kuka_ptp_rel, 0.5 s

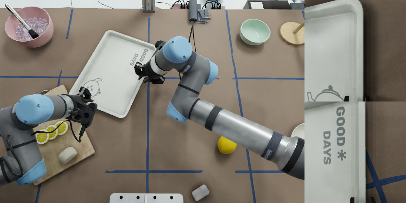R joints 36 -37 55 -44 113 96, 578 17 31, 15 38 -91, -35 -84 -40, 26. L joints -29 -106 -97 -126 -91 41, 462 238 32, 37 -17 -91, -84 36 -40, 26. Camera 194 -16 794, 34 -1 -94, 0 -100 1

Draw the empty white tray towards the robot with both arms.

R: PTP_REL {A1 -0.10, A2 0.30, A3 -0.77, A4 0.49, A5 -0.09, A6 0.05}
R: GRIP(25.6)
L: PTP_REL {A1 0.16, A2 -0.09, A3 0.57, A4 -0.48, A5 0.14, A6 -0.08}
L: GRIP(25.8)
